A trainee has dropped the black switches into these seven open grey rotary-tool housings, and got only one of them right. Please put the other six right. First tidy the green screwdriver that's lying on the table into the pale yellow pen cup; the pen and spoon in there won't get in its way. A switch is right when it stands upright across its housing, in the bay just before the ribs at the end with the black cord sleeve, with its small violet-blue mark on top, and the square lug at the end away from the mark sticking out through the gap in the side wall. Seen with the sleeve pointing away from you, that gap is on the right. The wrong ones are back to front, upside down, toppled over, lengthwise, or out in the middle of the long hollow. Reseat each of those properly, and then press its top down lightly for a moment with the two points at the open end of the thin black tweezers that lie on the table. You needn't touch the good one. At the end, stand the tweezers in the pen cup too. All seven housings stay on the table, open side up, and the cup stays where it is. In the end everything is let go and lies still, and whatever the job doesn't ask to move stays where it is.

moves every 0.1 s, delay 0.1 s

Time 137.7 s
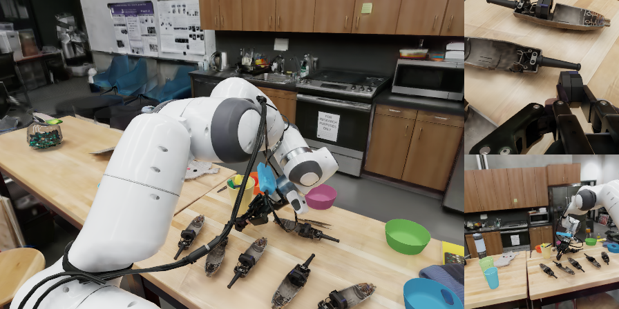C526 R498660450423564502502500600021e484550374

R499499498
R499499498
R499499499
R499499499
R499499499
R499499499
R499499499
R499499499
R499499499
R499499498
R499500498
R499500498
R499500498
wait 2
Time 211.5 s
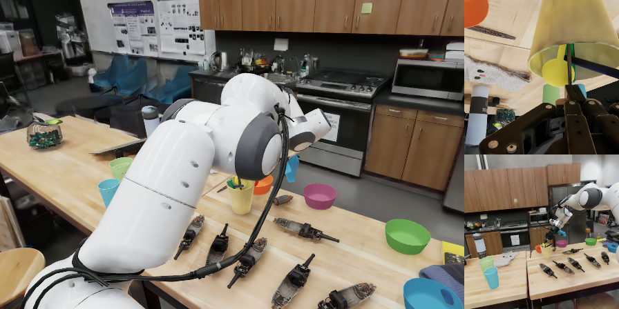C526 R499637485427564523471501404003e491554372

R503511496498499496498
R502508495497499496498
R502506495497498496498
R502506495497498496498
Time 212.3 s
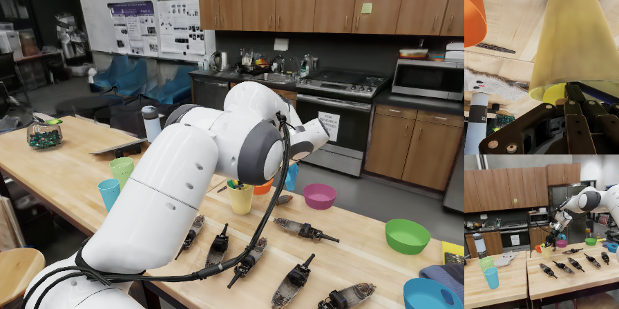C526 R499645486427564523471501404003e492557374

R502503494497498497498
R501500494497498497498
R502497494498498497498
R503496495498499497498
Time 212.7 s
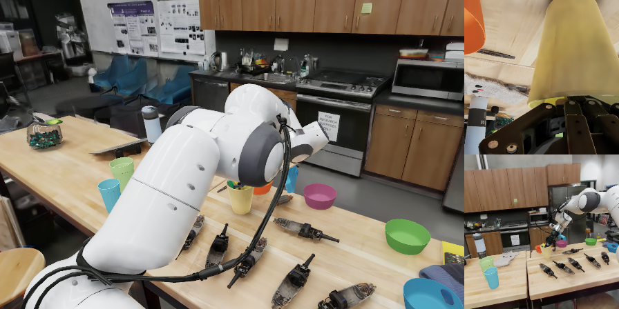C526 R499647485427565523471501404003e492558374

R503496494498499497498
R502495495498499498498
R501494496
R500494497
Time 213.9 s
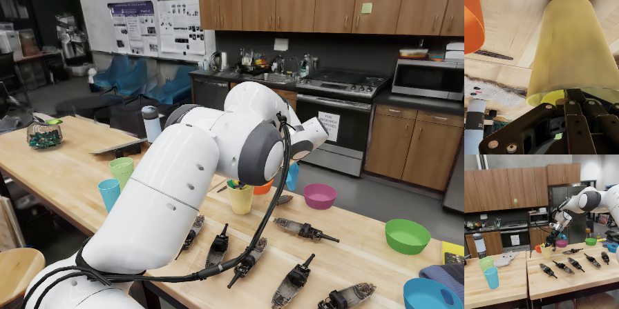C526 R499646484429567521472500404003e492557374

hold
hold
hold
hold
R500499500500500500516
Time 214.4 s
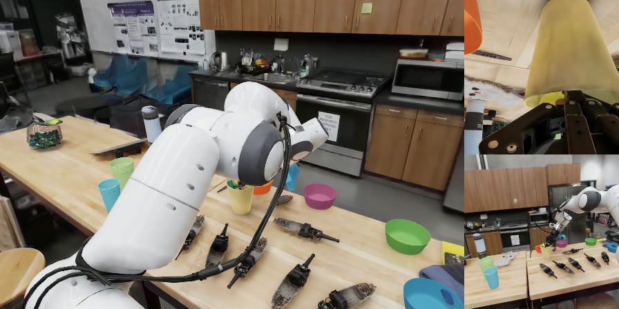C526 R499646484429567521472500404003e492557374

R500499500500500500516
R500499500500500500513
hold
R505491499
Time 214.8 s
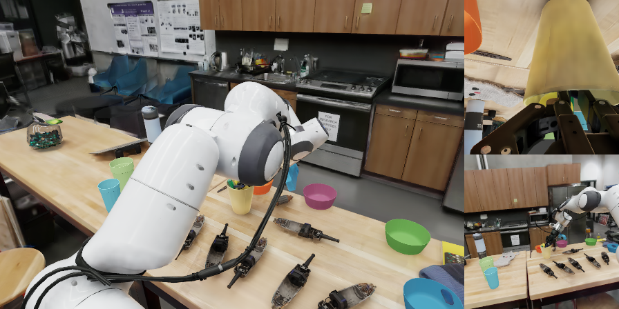C526 R499646484429567521472500404018e492557374

R508484498
R513475497
R516468497
R519456497
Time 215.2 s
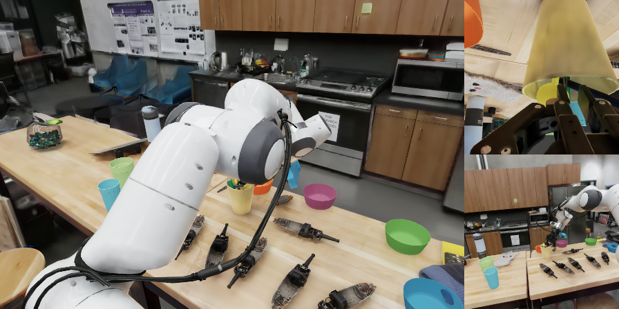C526 R501641483428566521472500404018e492555372

R520447498
R524439497
R528434496
R522454498
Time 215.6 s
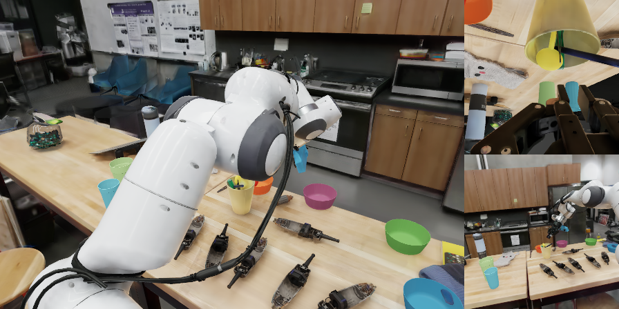C526 R506625481428566521472500404018e492552369

R515476501
R507496504
R502506506
R502507506
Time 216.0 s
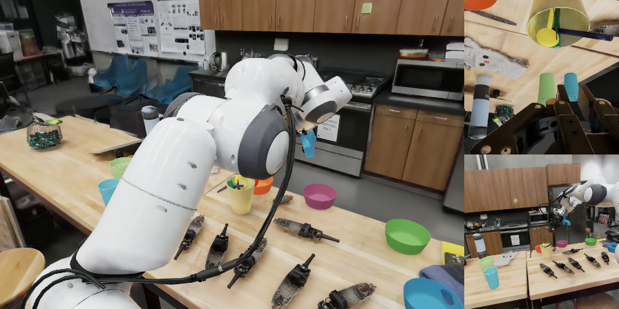C526 R510614479428567521472500404018e493550367

R502507507
R502506507
R502504506
R502502504
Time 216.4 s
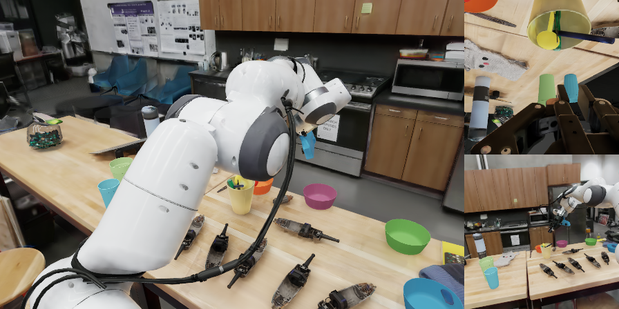C526 R510616480428567521472500404018e493551368

R502500502
R502498501
R501498500
hold
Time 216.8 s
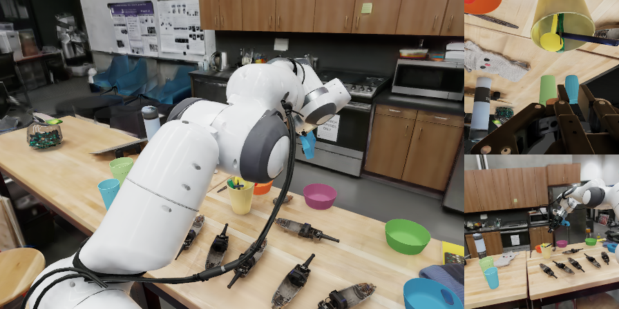C526 R511616481429567521472500404018e494553369

hold
hold
hold
hold
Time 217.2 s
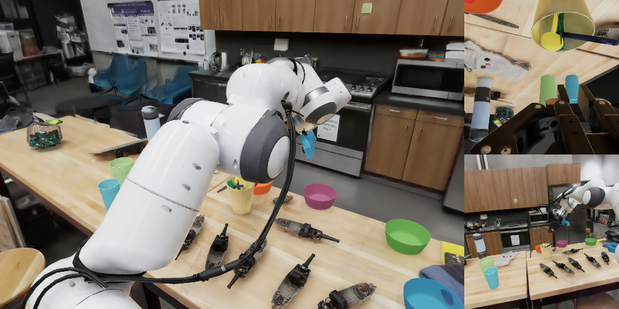C526 R511616481429567521472500404018e494553369

hold
hold
hold
hold
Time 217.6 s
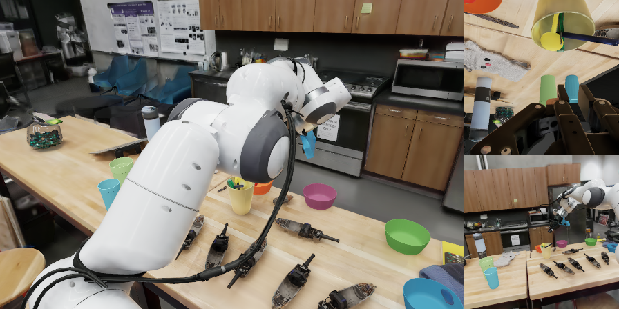C526 R511616481429567521472500404018e494553369

hold
hold
hold
hold
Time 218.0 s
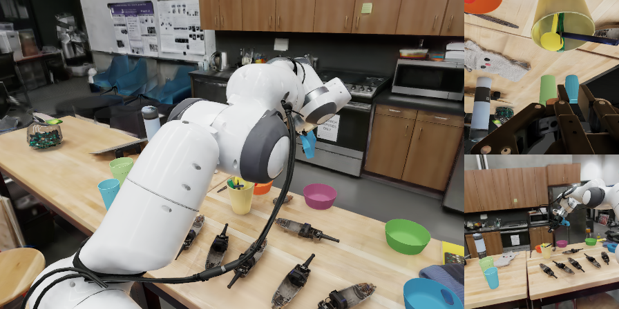C526 R511616481429567521472500404018e494553369

done
